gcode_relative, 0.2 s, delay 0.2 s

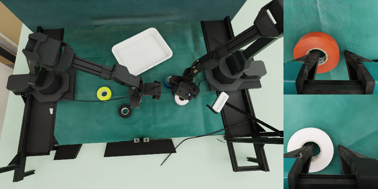R -106 -209 19, -32 22 -92, 57 82 -1, 41. L -95 10 16, 0 -1 -100, -99 15 0, 42. Camera -315 -11 807, 28 -1 -96, -6 -100 -1

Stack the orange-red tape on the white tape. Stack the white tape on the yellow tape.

T1 G91 G1 X0.1 Y0.1 Z-0.3 A0.2 B-0.1 C0.1 S0.0
T2 G91 G1 X0.1 Y1.1 Z-0.1 A0.0 B0.0 C0.0 S0.0
